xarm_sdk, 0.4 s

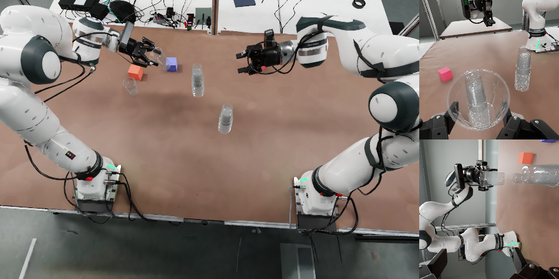R 405 -98 370, -18 96 -20, 3 -20 -98, 90. L 488 260 283, -9 -92 -39, -99 14 -10, 62. Camera -266 -20 1124, 39 1 -92, 7 -100 1
right.set_servo_cartesian([404.6, -98.0, 369.6, -101.5, 0.2, 10.5])
right.set_gripper_position(848)
left.set_servo_cartesian([487.7, 260.2, 282.8, -165.9, -66.2, -110.9])
left.set_gripper_position(590)

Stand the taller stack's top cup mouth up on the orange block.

right.set_servo_cartesian([398.0, -105.0, 368.8, -104.2, -30.3, 19.1])
left.set_servo_cartesian([521.9, 317.0, 246.0, -173.3, -58.7, -109.5])
left.set_gripper_position(591)
